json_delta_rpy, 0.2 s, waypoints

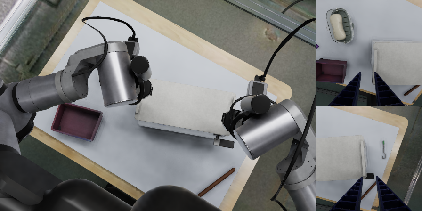R 375 -82 222, 23 8 -97, 31 -95 -1, 30. L 308 219 210, 17 3 -99, 37 -93 3, 30. Camera 149 44 1125, 17 10 -98, 50 -86 0

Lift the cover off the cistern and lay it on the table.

{"right": {"position": {"x": 10.7, "y": 17.8, "z": -3.4}, "rotation": {"roll": 0.0, "pitch": -0.5, "yaw": 0.9}, "grip": 0.30}, "left": {"position": {"x": -2.9, "y": -13.2, "z": 5.2}, "rotation": {"roll": 0.4, "pitch": 0.9, "yaw": -1.1}}}
